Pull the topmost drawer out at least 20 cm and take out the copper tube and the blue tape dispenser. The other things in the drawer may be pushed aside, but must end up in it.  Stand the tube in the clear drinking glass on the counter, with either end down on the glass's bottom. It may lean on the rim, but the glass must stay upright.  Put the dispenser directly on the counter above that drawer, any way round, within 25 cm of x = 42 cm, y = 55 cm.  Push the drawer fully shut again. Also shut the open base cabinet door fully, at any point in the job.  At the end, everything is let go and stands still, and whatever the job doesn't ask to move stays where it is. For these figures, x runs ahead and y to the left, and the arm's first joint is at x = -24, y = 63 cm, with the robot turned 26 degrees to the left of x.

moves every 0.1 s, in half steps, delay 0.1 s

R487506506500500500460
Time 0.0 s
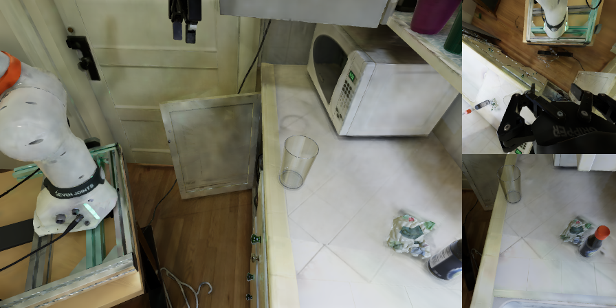C544 R470558401493595469452524584084e377495354

R476512514500500500460
R445528532500500500460
R417540547500502500460
R386556567502502498460
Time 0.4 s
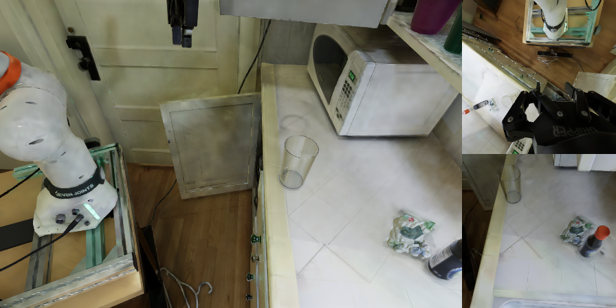C544 R465561405492594468451524583053e376495354

R367566576504502497460
R367578588505502495460
R377586597507504495465
R399596607511504494474
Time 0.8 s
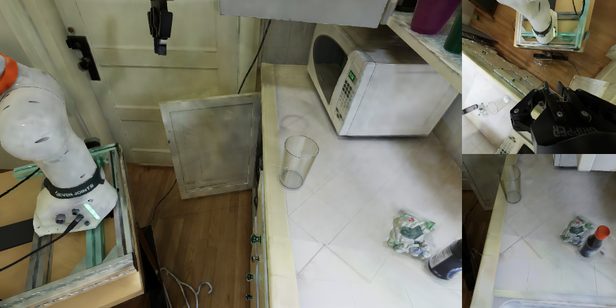C544 R448570416492594468450524583021e372496353

R417602616511504496483
R437608625513506496493
R448612633514506498500
R460614641514506502500
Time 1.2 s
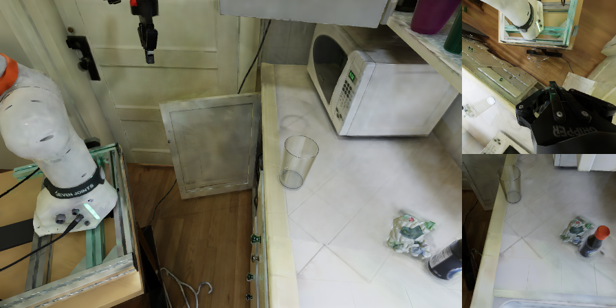C544 R435586436497596474450521584000e374496356

R465614644515504503500
R467614648515504503500
R466612652515506503500
R470610654513504502500
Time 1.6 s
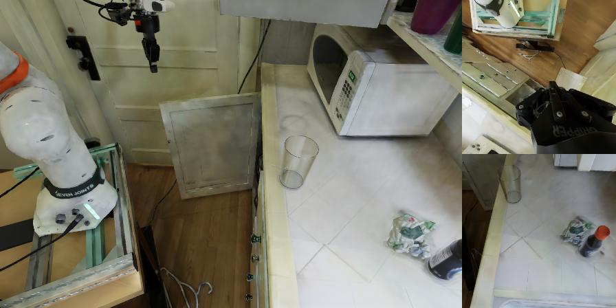C544 R431602454498598481450516585000e385494365

R474608655513504502500
R477610658513504502500
R477612660513504504500
R474614663513504504500
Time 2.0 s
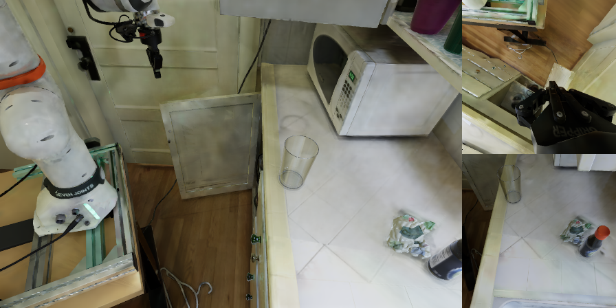C544 R426619477500599489451510586000e406497381

R470616664513504504500
R471620659513504504500
R474622655513504502500
R481628633510504500500
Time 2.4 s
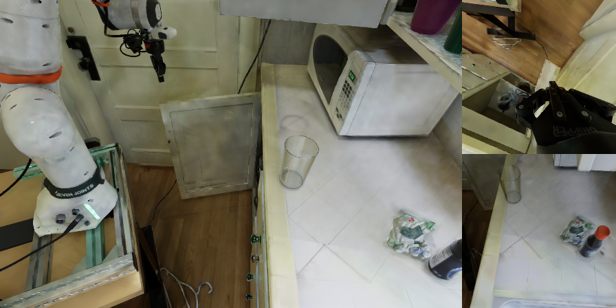C544 R421636499499600496450503587000e422509398

R486634616508504499500
R494636582504504497500
R500638559
R505626538
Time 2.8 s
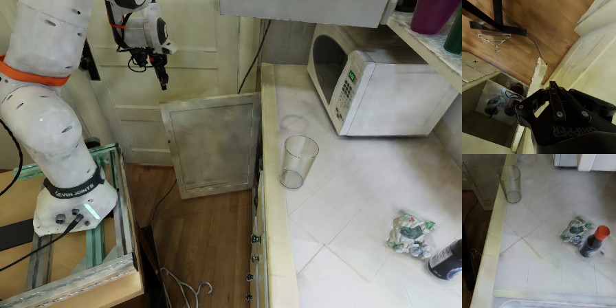C544 R419655511498600499450500587000e428523412

R508612525
R509584519
R509560515
R509532515503504495500
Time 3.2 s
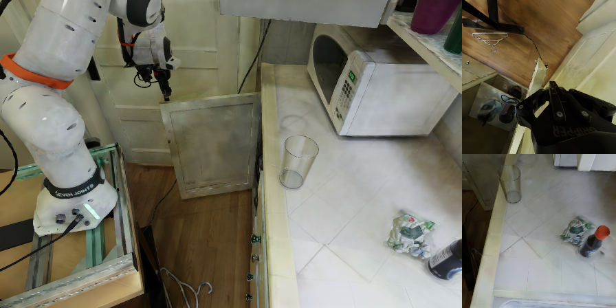C544 R419670512497600498451500587000e430532419

R508514513503502495500
R508504511503502493500
R507502507501502494500
R507504505501502494500
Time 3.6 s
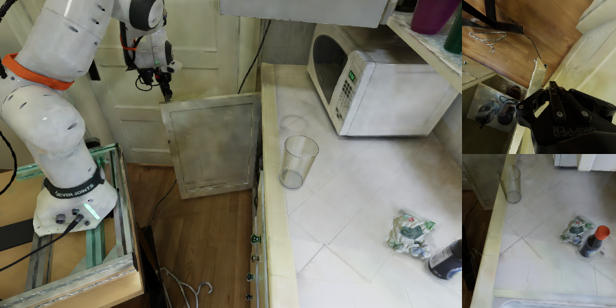C544 R419672513497600499451499587000e431534420

R507504505
R505504503
R502502502
hold
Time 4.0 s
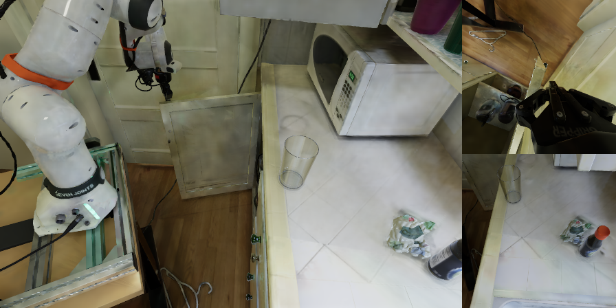C544 R419672514500600500452500588000e430534421

hold
hold
hold
hold
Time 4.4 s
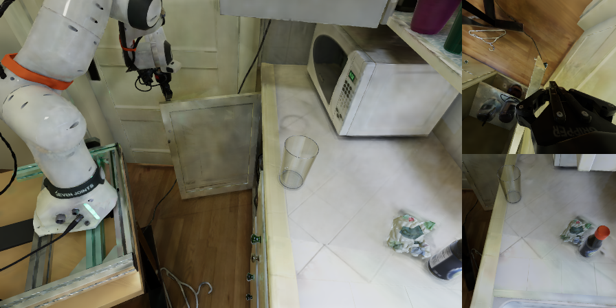C544 R419672514500600500452500588000e429534421

hold
R503498485
R507498470500502498500
R517498434501506494500
R525496398501508492500
R535492362500510488500
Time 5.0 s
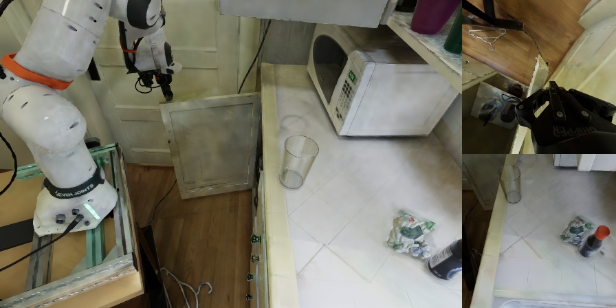C544 R421673510502600501454500589000e429532419

R542490332500512486500
R551490316499514484500
R556488309499516482500
R560488313497516482500
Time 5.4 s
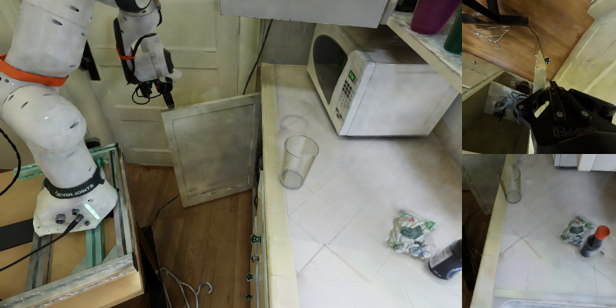C544 R428673493509600502459502591000e427524414

R559490319497518482500
R562490331497518482500
R565490340499516482500
R571490349497516484500
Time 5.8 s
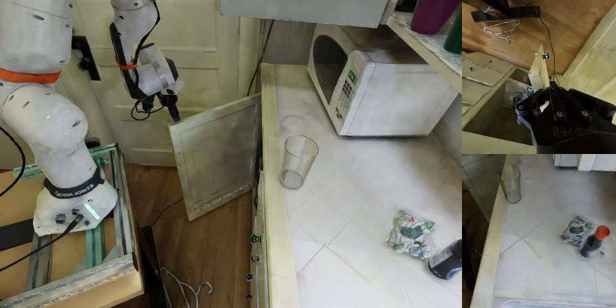C544 R443673467522598500468507595000e424515406

R576490357497516484500
R586492365497516484500
R594492374499516482500
R601492383497516482500
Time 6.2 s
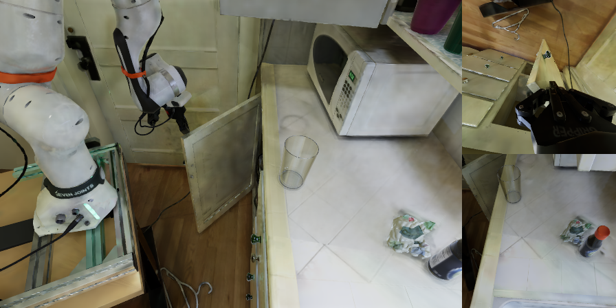C544 R456673449530595497476510597000e424511402

R605492392497514482500
R613492403497514482500
R620492410497514482500
R634494418497514482500
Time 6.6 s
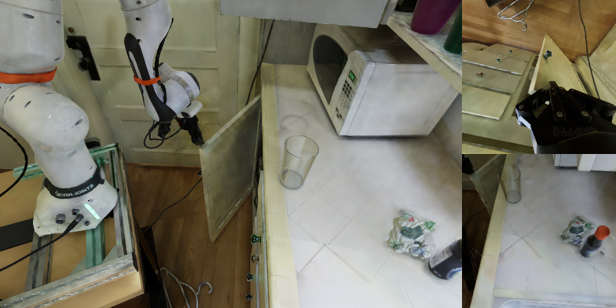C544 R475672431539592493486513598000e428511398

R645498424495514481500
R653502432493514481500
R656508440492512479500
R650514453491510481500
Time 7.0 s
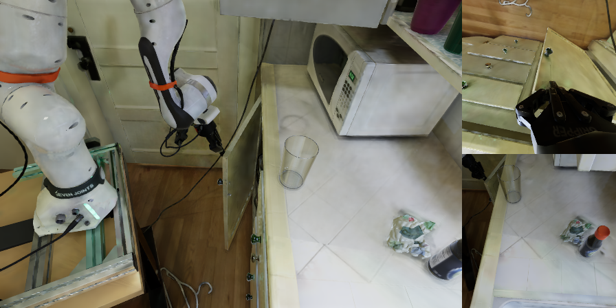C544 R497669421547588489496515599000e434513396

R645516460491510483500
R627518472492508487500
R612520478492504489500
R588520482491502494500
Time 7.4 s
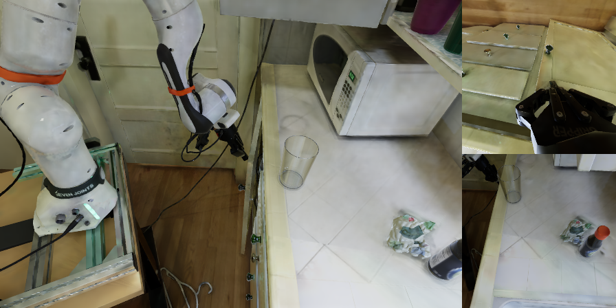C544 R516669416553583484503517599000e440517396

R573520485491500495500
R561518487491500497500
R553518489492500499500
R551518489492500501500
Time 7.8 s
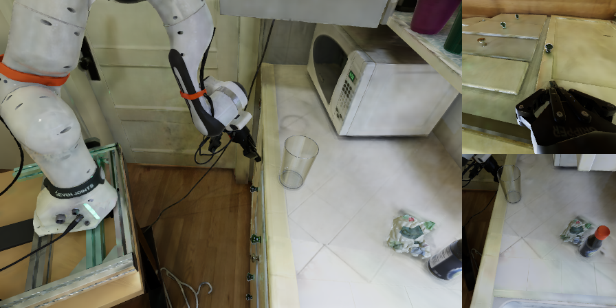C544 R526669415556581483505518598000e443520397

R549518487492502501500
R545518488492502501500
R549516487494500501500
R549512487494500499500
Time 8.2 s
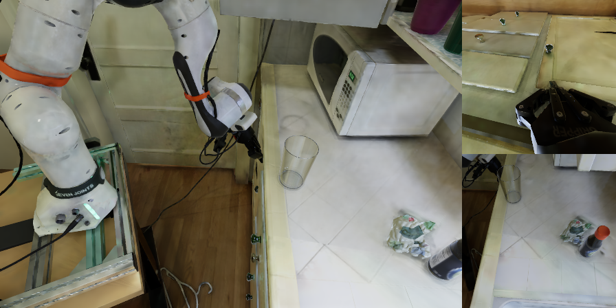C544 R529670415555581482505518598000e445522397

R549510487494500499500
R549508487494500499500
R549508487494500499500
R549508487493500497500
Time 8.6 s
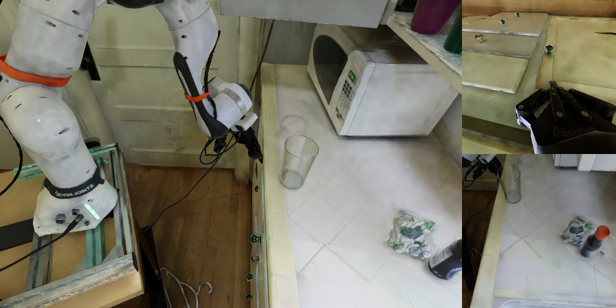C544 R529670415555581482505519598000e445522398

R549508487493500497500
R549508487493500497500
R549508487493500497500
R534504484494500499540
R521502478494500499540
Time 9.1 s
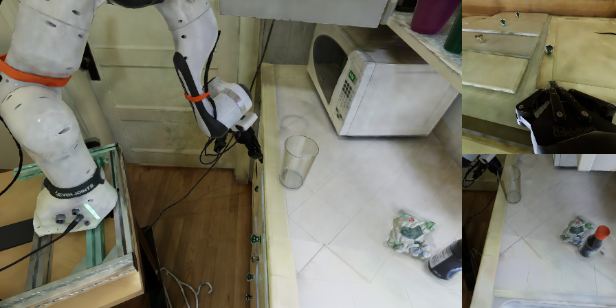C544 R529671415555581482505519598004e445522397

R488492468492502503540
R457482461491502506540
R426472438490502510534
R400464414488502514525
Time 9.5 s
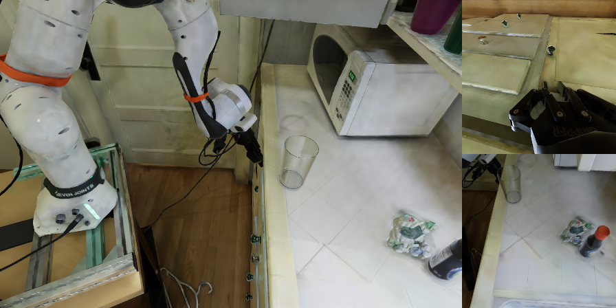C544 R526670412554582480506520598038e444520395

R403464377488502514517
R418464348488502514508
R443466325488500514500
R458470317491500516500
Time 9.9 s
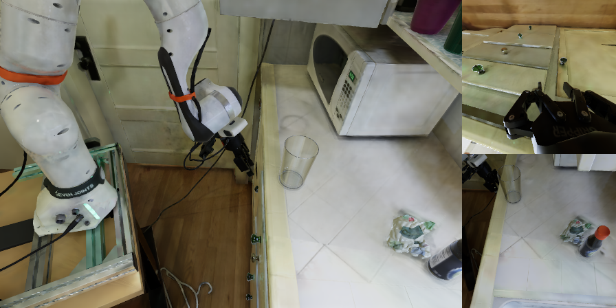C544 R515667393548584475507525597055e441514388

R466474317493500517500
R469476323495500517500
R470478331497498517500
R471480337497498517500
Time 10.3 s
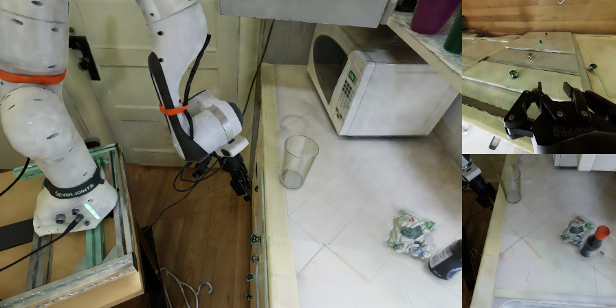C544 R513664365542586470509529595055e442510377

R478490352497496515500
R487502366496496513500
R503522400498494511500
R520540429499494508500
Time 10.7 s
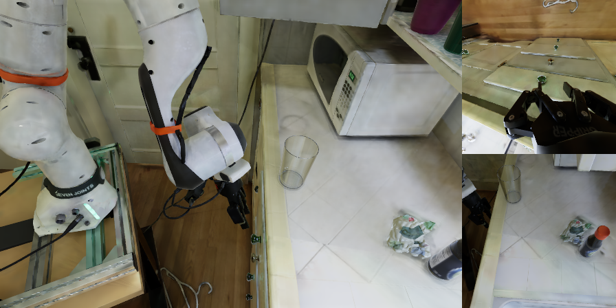C544 R510663342537587468509531595055e444510368

R533560460501494506500
R539574479503494504500
R533574492503496504500
R530566495
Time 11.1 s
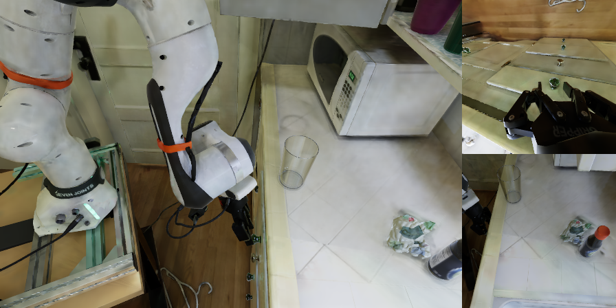C544 R514669336536588468507532595055e450514364

R520546498
R514530500
R509518503
R506512501
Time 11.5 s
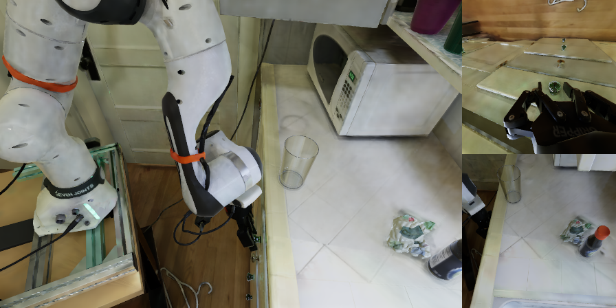C544 R516673335536588468506532595055e455518363

R502510502
R502512502
R500510500
R502508500
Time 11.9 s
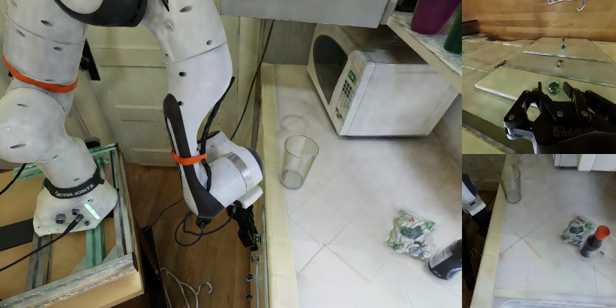C544 R516674336536588469506531595055e455518363

R502506500
hold
hold
hold
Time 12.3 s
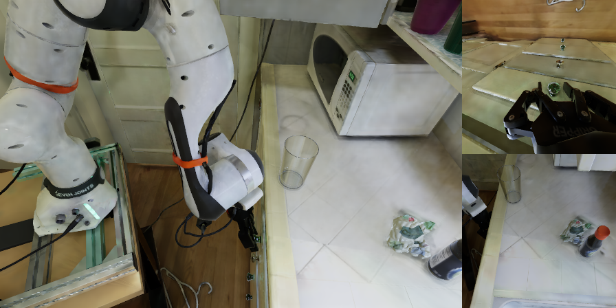C544 R517675336535588470506530595055e456519362

hold
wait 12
R498498500500500500460
R498498500500500500460
R498498500500500500460
